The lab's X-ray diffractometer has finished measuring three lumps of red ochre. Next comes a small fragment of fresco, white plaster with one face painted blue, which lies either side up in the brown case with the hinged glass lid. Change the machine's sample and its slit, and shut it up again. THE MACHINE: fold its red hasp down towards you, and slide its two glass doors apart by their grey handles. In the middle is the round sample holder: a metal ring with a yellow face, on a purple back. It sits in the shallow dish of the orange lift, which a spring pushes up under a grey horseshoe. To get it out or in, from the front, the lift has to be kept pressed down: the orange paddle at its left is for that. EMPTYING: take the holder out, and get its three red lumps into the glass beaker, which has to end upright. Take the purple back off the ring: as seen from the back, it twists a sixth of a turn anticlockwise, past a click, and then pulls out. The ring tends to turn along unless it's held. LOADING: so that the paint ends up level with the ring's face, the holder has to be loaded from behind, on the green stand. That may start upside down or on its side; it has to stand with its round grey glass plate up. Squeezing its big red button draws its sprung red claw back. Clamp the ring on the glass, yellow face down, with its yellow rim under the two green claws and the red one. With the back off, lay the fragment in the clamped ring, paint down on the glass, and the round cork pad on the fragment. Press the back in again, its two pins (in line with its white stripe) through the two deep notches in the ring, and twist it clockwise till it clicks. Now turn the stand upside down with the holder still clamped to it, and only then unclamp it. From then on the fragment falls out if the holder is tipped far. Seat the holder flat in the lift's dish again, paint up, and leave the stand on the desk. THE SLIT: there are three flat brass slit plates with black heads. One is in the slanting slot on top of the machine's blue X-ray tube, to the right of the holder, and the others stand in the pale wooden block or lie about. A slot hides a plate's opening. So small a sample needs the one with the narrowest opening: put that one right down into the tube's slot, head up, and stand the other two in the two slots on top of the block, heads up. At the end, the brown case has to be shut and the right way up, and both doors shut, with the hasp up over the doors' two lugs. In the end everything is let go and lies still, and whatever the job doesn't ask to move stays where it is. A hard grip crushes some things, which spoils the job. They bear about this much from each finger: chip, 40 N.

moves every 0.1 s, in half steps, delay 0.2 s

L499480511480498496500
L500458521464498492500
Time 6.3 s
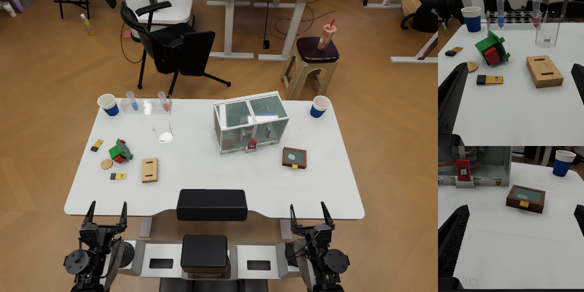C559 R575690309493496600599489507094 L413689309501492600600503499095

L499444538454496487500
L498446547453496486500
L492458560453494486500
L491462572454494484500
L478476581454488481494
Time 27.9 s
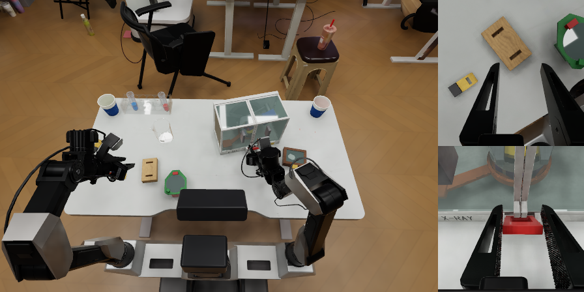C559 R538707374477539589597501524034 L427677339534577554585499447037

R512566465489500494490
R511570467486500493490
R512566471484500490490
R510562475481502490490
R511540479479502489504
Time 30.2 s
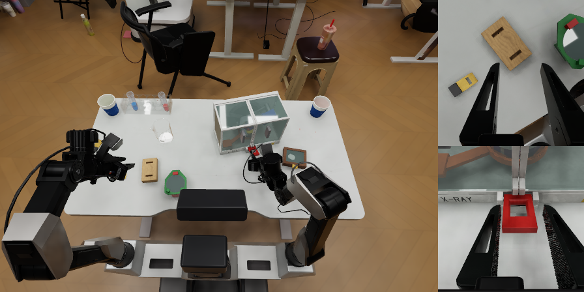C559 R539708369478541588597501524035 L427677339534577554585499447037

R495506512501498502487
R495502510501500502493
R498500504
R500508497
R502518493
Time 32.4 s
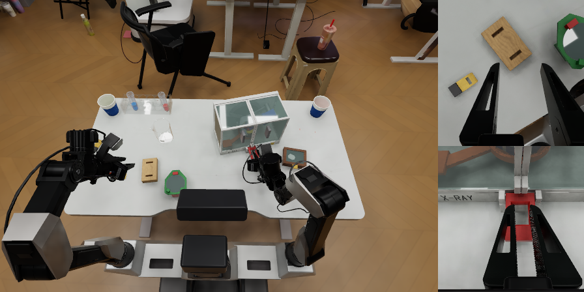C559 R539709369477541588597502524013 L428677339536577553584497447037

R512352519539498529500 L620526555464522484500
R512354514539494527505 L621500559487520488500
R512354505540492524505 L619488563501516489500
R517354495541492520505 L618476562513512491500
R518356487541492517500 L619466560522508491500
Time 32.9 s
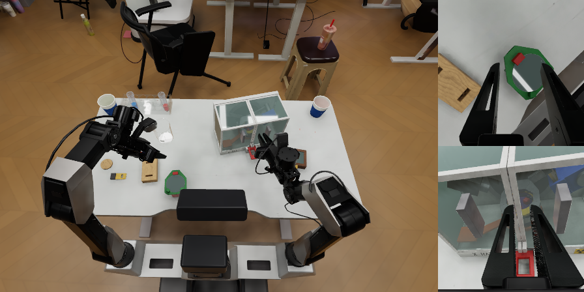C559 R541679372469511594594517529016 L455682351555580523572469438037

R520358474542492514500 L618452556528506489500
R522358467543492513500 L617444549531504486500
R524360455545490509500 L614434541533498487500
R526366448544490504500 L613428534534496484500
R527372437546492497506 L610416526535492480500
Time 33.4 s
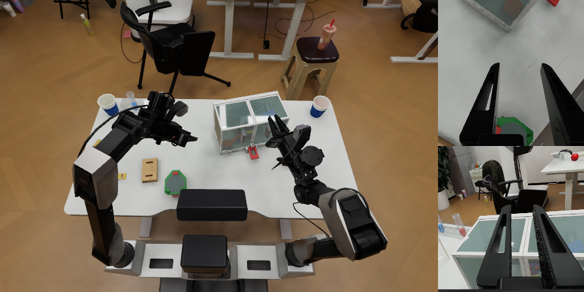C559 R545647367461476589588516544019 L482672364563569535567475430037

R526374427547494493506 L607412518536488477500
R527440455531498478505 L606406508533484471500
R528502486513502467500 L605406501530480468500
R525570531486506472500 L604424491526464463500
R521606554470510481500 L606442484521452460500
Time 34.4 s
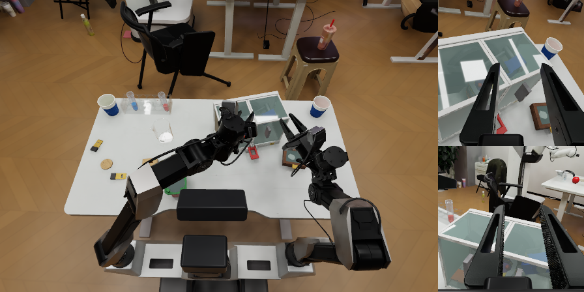C559 R553648365449480584586491550031 L526650368538521590590470469037

R512642514457508487500 L496636474498470531500
R513646502455506489506 L483634472500474537500
R513646494455506489506 L475634469500476540500
R509594492471504494500 L484588479500486527500
R505536496487500498500 L496538493499496511500
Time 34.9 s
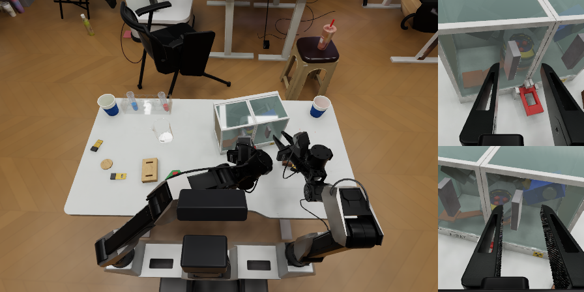C559 R555681370454516588589499546035 L525682363504526596600492498037

hold
R503496500 L498490501
L498494501
L498496501
hold
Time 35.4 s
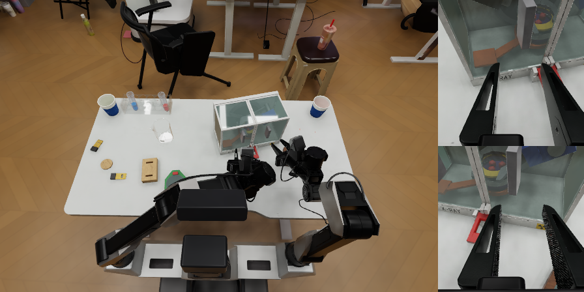C559 R557691369456526586589502545036 L524692361498528596600502501037

hold
hold
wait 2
R482498519502498499500 L505494524500504500500
R465496539 L512490550502506499500
R464496550 L504492563
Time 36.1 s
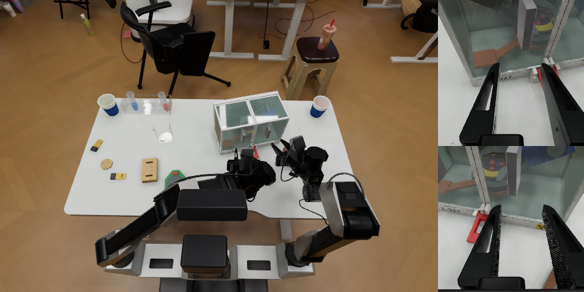C559 R557690369456526586589501545036 L524691361499527596600502501037

R471498549500496500500 L496500559
R490500540 L489506542
R502500533500500500500 L482502531
R525502523500506500500 L468504512500496500500
R541500517500508500500 L455502497498492501500
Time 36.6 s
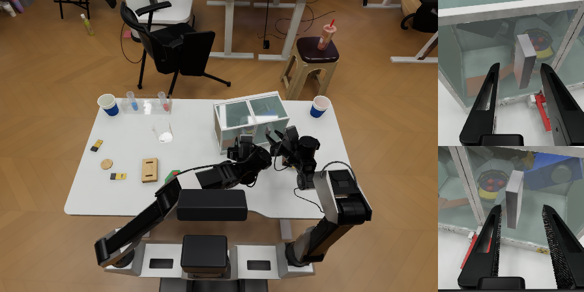C559 R552689379455525586589500546036 L524689373501526597600499499037

R568500520500514500500 L433504484497488503500
R589500526500520500500 L412502482500484503500
R600500529502522499500 L402502479498482504500
R602500528502522499500 L399502479498482504500
R592502526500520500500 L408502483500484506500
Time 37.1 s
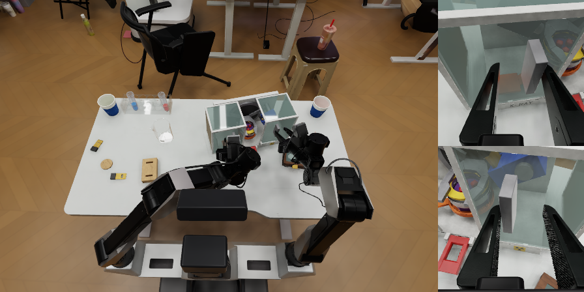C559 R564689383461525588591501541037 L512689371494526596600498507037

R582500524500516500500 L413502486498486504500
R565500520500512500500 L431504488498488504500
R554500516500512500500 L445502492500490503500
R530500510502508499500 L466504498500494503500
R514500507 L483504502
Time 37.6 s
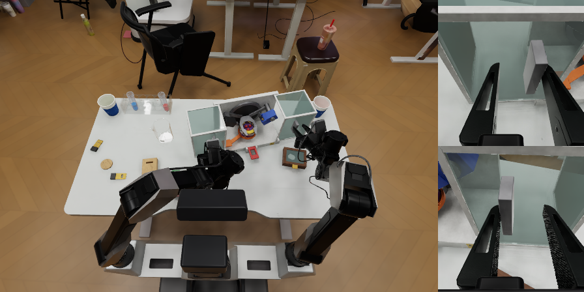C559 R581689387471526592595501530037 L494689366484527595598498517037

R507500505 L490504504
R505500503 L493504504
R505500503 L493504504
R505500503 L493504504
R504500502 L494504502
L496502501
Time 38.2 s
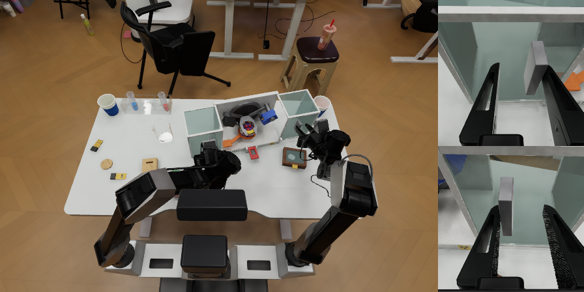C559 R584689388473525593596500528037 L491689366482527595598499519037

hold
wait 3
R490500495500498500500 L512504495
R481500487498496501500 L522506491500502503500
R488498452 L531506462
R499498421 L534504436
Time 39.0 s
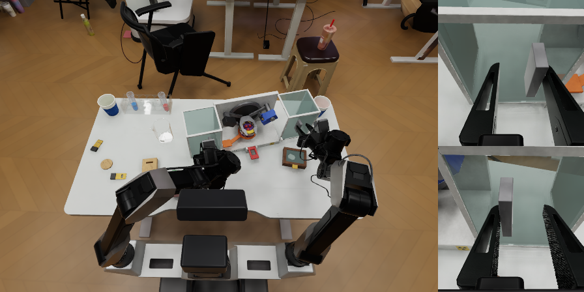C559 R584689388474525593596500527037 L491689366481526594598500520037

R469504416493504501510 L544492435503504482500
R434512430486512502510 L544484450504500465500
R383526440486504499520 L542474479504492444491
R365538446488500495515 L544466499503488431491
R351540476500488497522 L544464504502486426489
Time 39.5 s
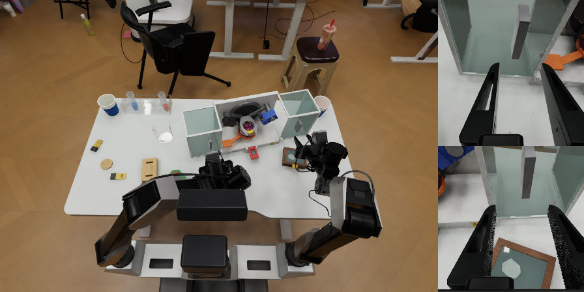C559 R579690374482530594598501518049 L497689355482528594596484523035

R345536506511476501515 L542464503499484426493
R352542531518470505522 L537474500496480426491
R361546545521468508515 L534482497493476429494
R415538527510478505508 L534514508493474432491
R461526505500490500500 L536540519496470432494
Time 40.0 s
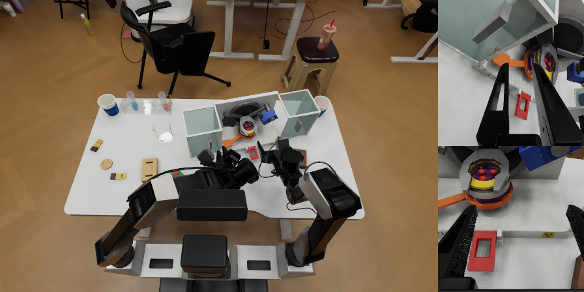C559 R547696376473520594596500527084 L504683356486538591561431538019

R486494496 L530564535500468433493
R490494495 L531574545504470435500
R490498495 L526574551507470432490
R490498495 L521576554509470431493
R493498495 L512550532505484461500
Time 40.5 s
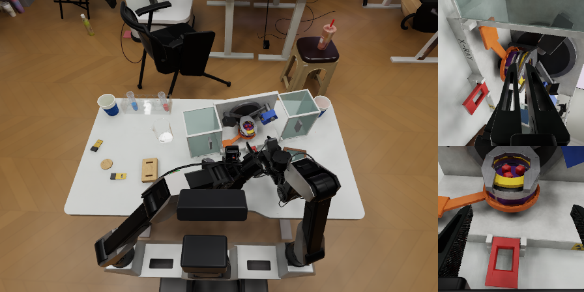C559 R541701378468518593595500532088 L511693363488546588498411546004

R496500498 L505522509501498492500
L507498496
L510492494
L510494494
L512494495
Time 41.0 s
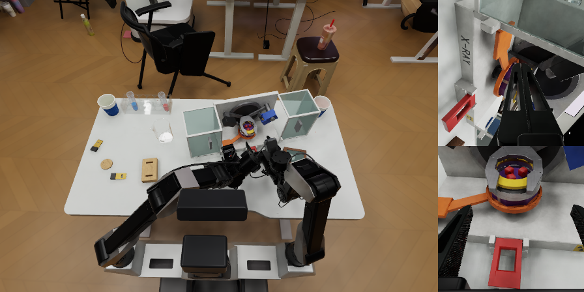C559 R540701378468518593594500533088 L511703370487546588474413542000

L509496495
L504498499
hold
hold
hold
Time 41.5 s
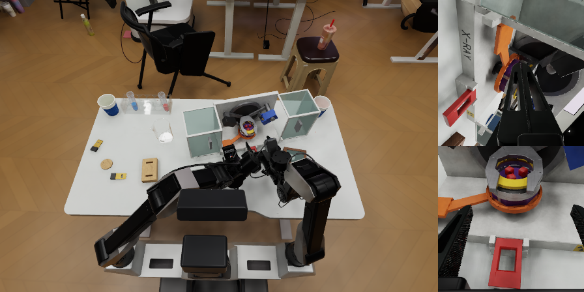C559 R540701378468518593594500533088 L512702369489546588473413542000

R489510523 L500510518
R479522545 L499522538502500499500
R474528558 L497530551503500497500
R475528556 L491538556
R480516553 L492538539
R481512548 L494534524501500502500
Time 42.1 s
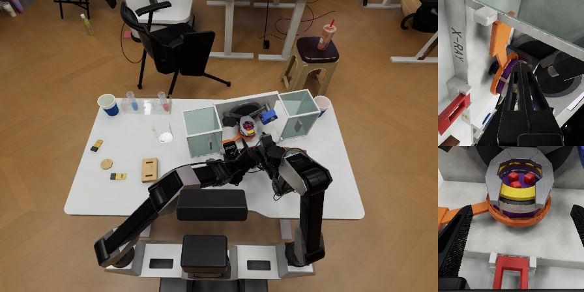C559 R536704385467518593594500534088 L513704375491545589472413541000

R483510547 L498520510
R483508547 L497510503
R491506529501500502468 L497506500
R498500513501500502468 L498504501
R503502503500500500480 L498504501
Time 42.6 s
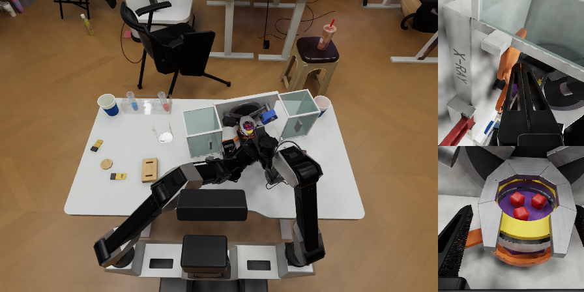C559 R532707396467517593594500534082 L512709380491544589472413540000

R501500502500500500485
R500500503500500500485
R501500502500500500485
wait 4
L500512500
L500524500
L499534498
L497540500
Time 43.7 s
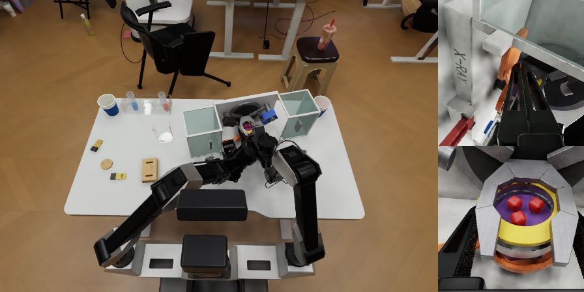C559 R532707397467517593594500533072 L513710380491544590472413540000

R500504500 L497538497495502504500
R500506500 L497532497494502505500
L496528495494502505500
L496526495494502505500
L496526495494500505500
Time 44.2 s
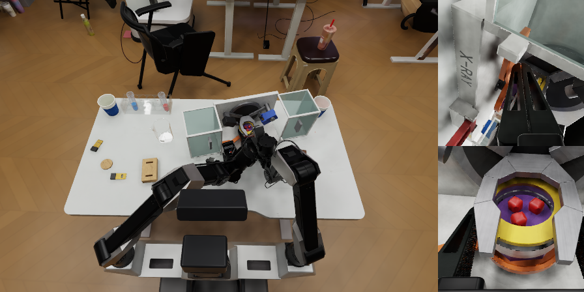C559 R532708397467518593594500534072 L513712380492542590469413538000

L496524495494500505500
L497522497497502505500
R500496500 L497516497
R500494500 L497514497
R501494502 L499510498
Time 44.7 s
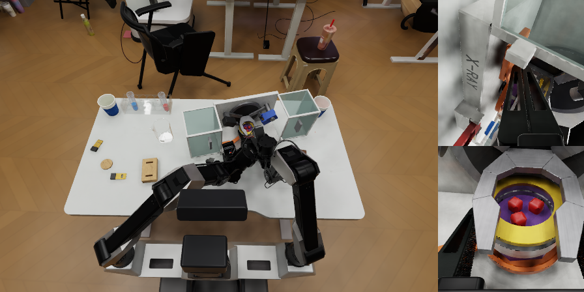C559 R532709397467519593594500534072 L513713380492543590471413539000

R501494502 L499508498
R500496500 L499506498
hold
hold
hold
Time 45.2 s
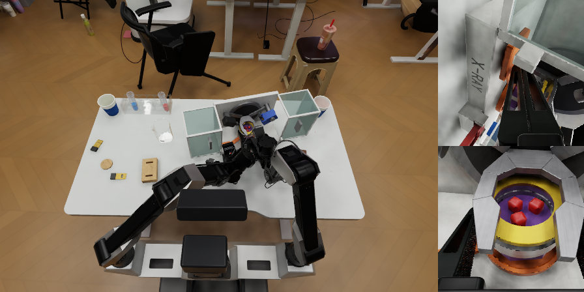C559 R532709397467518593594500534072 L513714380492543590471413540000

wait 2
R504498486
R506496473
R508494466
R507498465
R510500457497498500490
R516498449494500500490
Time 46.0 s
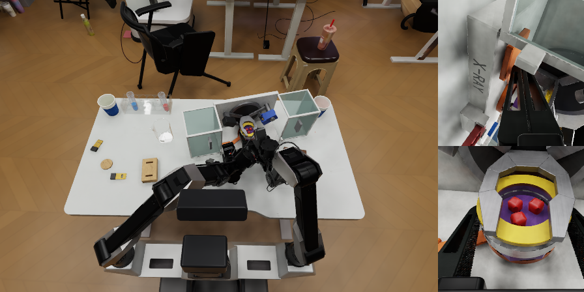C559 R533707393467517593594500534072 L513715380492544590471413540000

R519498443
R519498440496500498490
R518496442495500497490
R518488444
R513470451501498502490 L500488500
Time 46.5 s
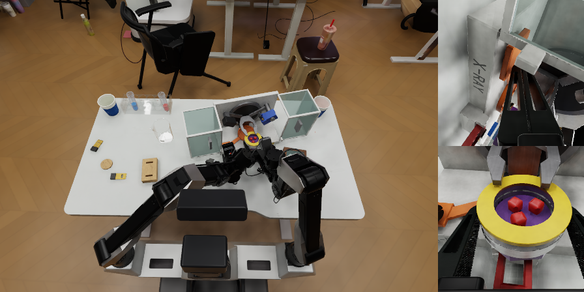C559 R537707380467521592594500534072 L513715380492544590471413540000

R511458458505498503490 L500476500
R504470475 L501464502
R499490490 L503458503
R497504497 L505454488
R499506498 L507450475
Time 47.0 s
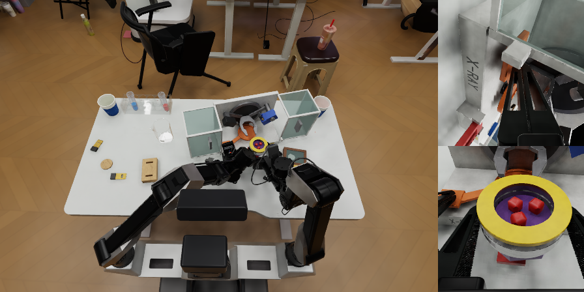C559 R540701371467519592594500534072 L512712380491544589473413541000

R497506500 L508444461
R497504500 L515440447503500495500
R499504498 L515442466506500492500
L513448491508500488500
L511454506509498486500
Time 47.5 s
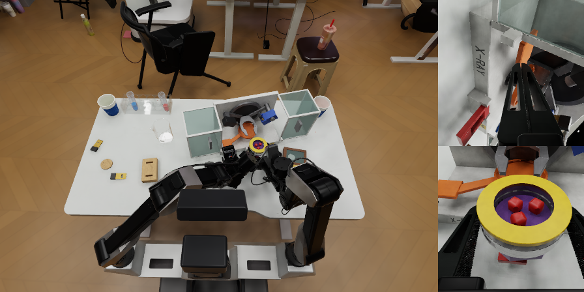C559 R540701371466519592594500534072 L512709371489548587478413545000

L506458510509498486500
L508458509509498486500
L507460508508498488500
L505468506506498492500
L504480505503498495500
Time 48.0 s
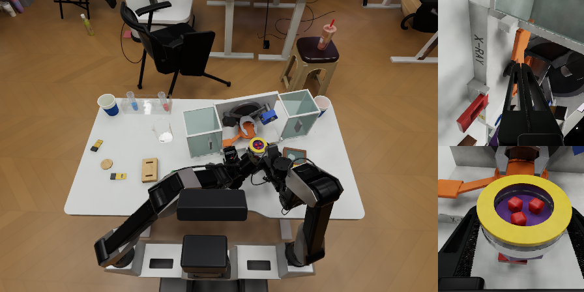C559 R540701371466519592594500534072 L513706370490547588477413544000

L501490502
L501496502
hold
hold
hold
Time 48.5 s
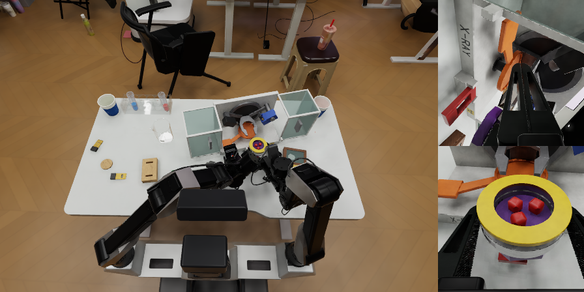C559 R540701371466520592594500534072 L514703371491545589473413542000

hold
hold
R514500498 L505514472500514527500
R527500495 L511528445498528552500
R536498495499502498490 L506532434496532565500
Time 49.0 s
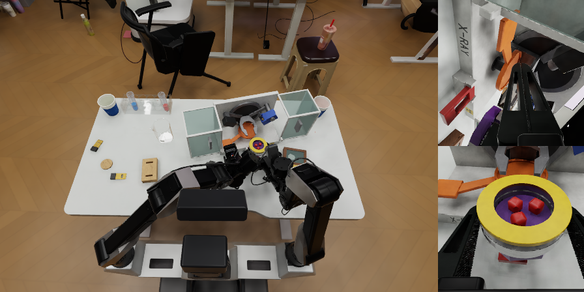C559 R540701371466519592594500535072 L513703371491545589476412542000

R540498494 L501522438497532564500
R526496496 L483504454499530565500
R511496498 L473494463501528565500
R500498500 L461482473501524565500
L455476479501524565500
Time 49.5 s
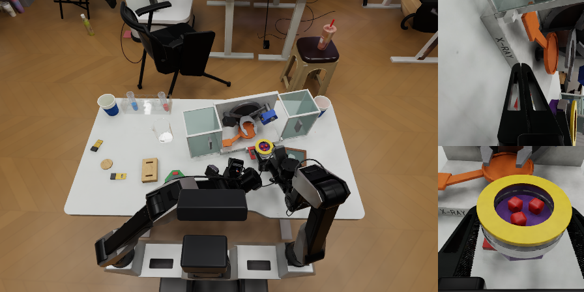C559 R546702369467521592594501534072 L512707358490541591538417541000

L449466484500522567500
L444460488501520565500
L441454490501520565500
L441452490500520567500
L444450488500520567500
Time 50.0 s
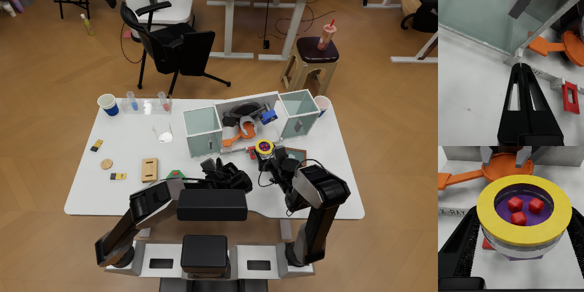C559 R546701369467521592594501534072 L501699355487533594586456527000

L448450487500520564500
L470472490499512535500
L488490495501504507500
hold
L497506500
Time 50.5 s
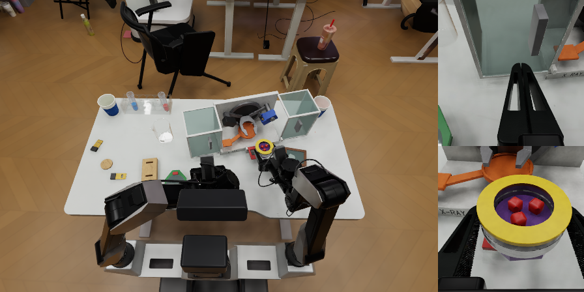C559 R546701369467521592594501534072 L490688352488526596599500513000

L500504500
hold
hold
L494502529
L486506557
L484506570502500499500
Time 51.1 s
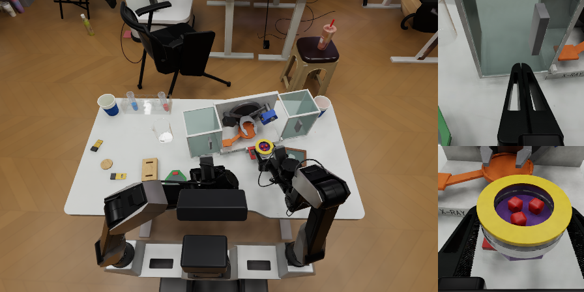C559 R546701369467521592594501534072 L490689353488526596599500512000

L490508565
L516506542500504497500
L535504525500508497500
L571498520502516499500
L595496520502520499500
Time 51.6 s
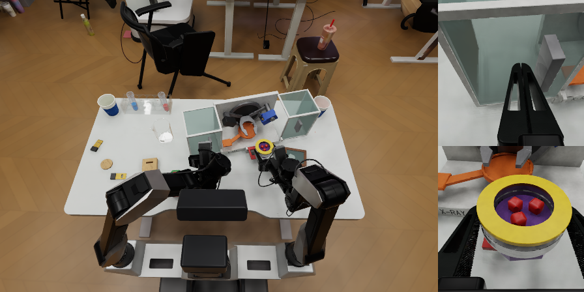C559 R546701369467521592594501534072 L489690366490526596599501510000

L612498521502524496500
L612498521502524496500
L602498519499522496500
L594498516500520497500
L567496510500514497500
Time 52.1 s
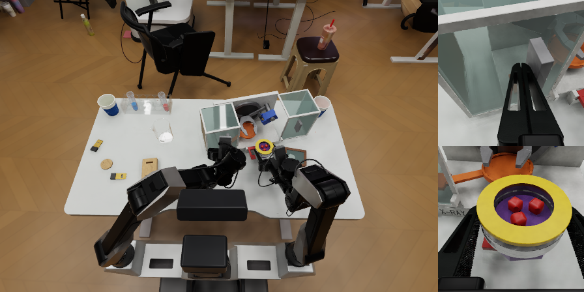C559 R546701369467521592594500534072 L510690372505526596600501494000

L546498504500510497500
L526496499500506497500
L514496498
L510496496
L510496496
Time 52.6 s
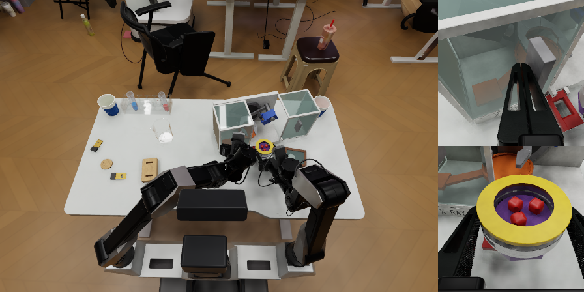C559 R546701369467521592594500534072 L521691375513526596599501487000

L509498495
L509496495
L507496496
L506498498
hold
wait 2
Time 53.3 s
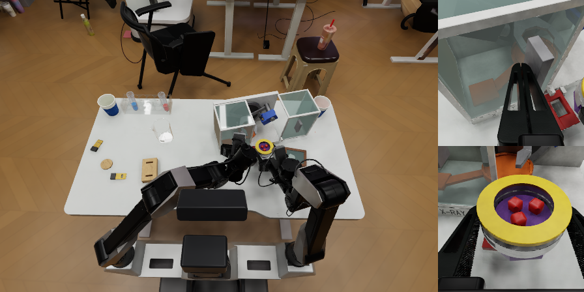C559 R546701369467521592594500534072 L522690374514526596599500485000

hold
R512456489503506497490 L501500470
R523414480505514496490 L501500443
R492364473517500498490 L482498425498508513514
R454352469521480500490 L458496428496512525508
R430362463518468500490 L417490432496518538514
R427366460518466500490 L388488433497524545508
R421372458517464501490 L371488435497524542518
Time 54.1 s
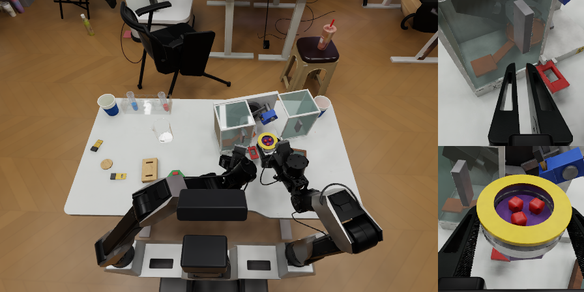C559 R544681364465517592593495536072 L519690360519529594597510477010

R419374459515464502490 L367486436499520538513
R409382469512464505490 L367488439501514531519
R399388476511464509490 L365488443503510524513
R382416499503468513490 L363482453506502513519
R373442519498472513490 L361476460507496505512
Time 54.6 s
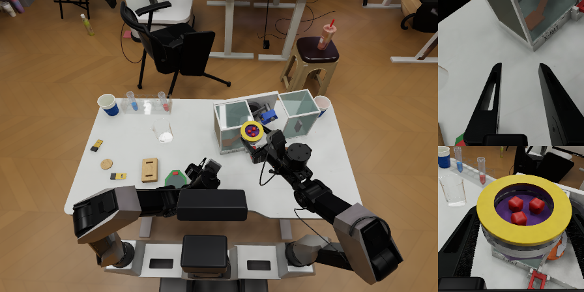C559 R524652355439506579579490561072 L492686344527537589583539459036

R367490542489478509490 L365462486511480485518
R367516555485484510490 L368450507513464467513
R374544560485492510490 L388454545517454453519
R380560560485494510490 L406464572519450446513
R390582557484496509490 L409496593520454453519
